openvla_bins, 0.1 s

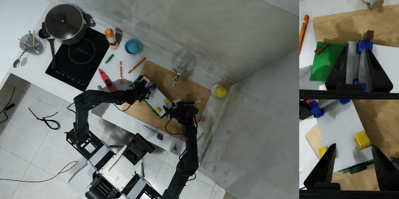R 114 36 1296, -48 -52 70, 87 -35 34, 54. L -9 -86 1308, 53 -45 72, 75 64 -16, 22. Camera 1458, 1 -16 -99

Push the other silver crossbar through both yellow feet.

126 137 130 121 136 118 145 117 125 128 122 131 116 63
